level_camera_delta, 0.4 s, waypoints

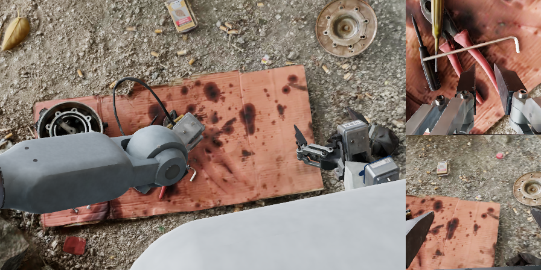R 214 940 260, -25 56 79, 95 -1 31, 101. L -65 1124 213, 3 99 16, 72 9 -69, 20. Camera 1205, 0 97 23, 100 0 0

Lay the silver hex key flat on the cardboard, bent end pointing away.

L513522507494513511499
